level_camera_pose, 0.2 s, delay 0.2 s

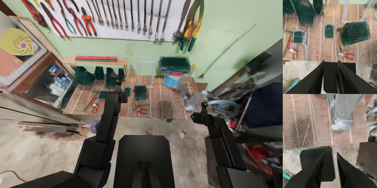R 378 610 163, -1 92 40, 99 7 -15, 33. L -135 510 269, 0 89 45, 100 1 -1, 36. Base. Camera 733, -1 86 50, 100 1 0
R595653291499592540599507485033 L466627317500589545600501499036 B500500500

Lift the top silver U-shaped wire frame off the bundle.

L466627317499589545600501499036 B520500500
